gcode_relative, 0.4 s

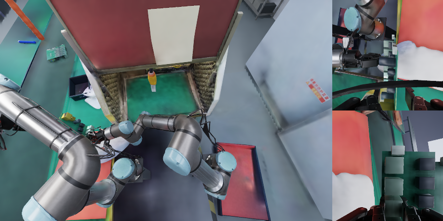R 166 534 244, -9 91 -40, 14 41 90, 28. L 188 645 446, 9 -42 -90, -9 90 -42, 45. Camera -94 49 1081, 47 -2 -88, -6 -100 -1

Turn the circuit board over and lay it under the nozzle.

T1 G91 G1 X-5.0 Y-97.2 Z21.5 A-7.1 B4.1 C-8.4 S0.3
T2 G91 G1 X48.0 Y-74.1 Z59.0 A2.4 B-11.7 C0.9 S44.6
